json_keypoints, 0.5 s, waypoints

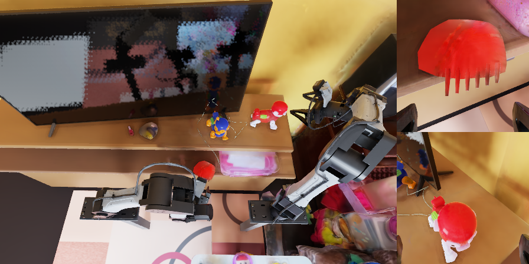R 360 -389 342, 54 69 -47, 78 -62 -2, 98. L 126 -16 26, 78 -26 -57, -34 -94 -3, 82. Camera -128 -8 1015, 47 0 -88, 2 -100 1
{"right": {"points": [294.5, -472.7, 398.3, 313.5, -352.7, 342.6, 405.6, -426.2, 340.5]}, "left": {"points": [33.2, 16.1, 94.9, 108.7, -63.4, 24.4, 143.7, 32.1, 27.7]}}

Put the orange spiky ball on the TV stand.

{"right": {"points": [294.7, -473.4, 397.4, 313.7, -353.2, 341.7, 406.1, -426.9, 339.7]}, "left": {"points": [32.6, 16.5, 98.1, 111.7, -64.1, 33.4, 145.1, 31.5, 34.3]}}
